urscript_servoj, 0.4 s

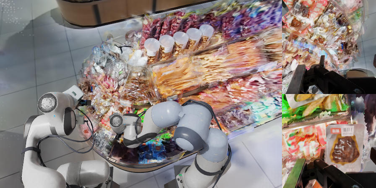R joints 30 19 28 -131 -37 150 15, 305 155 964, 19 1 -98, -94 31 -18, 82. L joints 4 -62 6 -158 2 126 8, 353 361 1298, 49 1 -87, 0 100 1, 88. Camera -111 35 2120, 53 -2 -85, -2 -100 1
servoj([0.5170, 0.3385, 0.4823, -2.2815, -0.6476, 2.6247, 0.2626]) # right
rq_move(19) # right
servoj([0.0706, -1.0795, 0.1108, -2.7617, 0.0389, 2.1971, 0.1325]) # left
rq_move(0) # left

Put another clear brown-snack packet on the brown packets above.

servoj([0.5422, 0.3738, 0.4604, -2.2495, -0.6943, 2.6288, 0.3127]) # right
rq_move(18) # right
